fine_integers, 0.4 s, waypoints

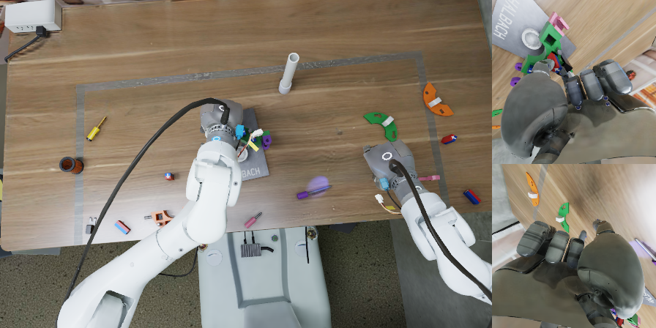R 434 -316 91, 5 -38 -92, -100 1 -6, 22, tips -53 -145 234, -52 -173 233, -27 -142 136, -6 -143 132, 16 -145 128. L 550 43 135, -7 11 -99, 99 14 -6, 13, tips -44 158 223, -45 181 225, -21 153 128, -1 156 123, 20 157 118. Camera 347 29 888, 16 -2 -99, -11 -99 0
43367,-31594,9104,20104,-20499,4618,2233,-5310,-14482,23440,-5212,-17297,23289,-2656,-14183,13646,-563,-14341,13204,1590,-14509,12831,55027,4340,13457,-19836,-22740,-483,1307,-4400,15832,22275,-4480,18077,22500,-2147,15334,12768,-52,15579,12298,2026,15706,11821

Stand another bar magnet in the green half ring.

38719,-43449,6148,18703,-19571,5878,2511,-5273,-14556,23414,-5188,-17231,23268,-2656,-14183,13646,-563,-14341,13204,1590,-14509,12832,55171,4524,13563,-19827,-22765,-561,0,-4408,15810,22285,-4464,18036,22486,-2147,15334,12768,-51,15577,12301,2026,15706,11821
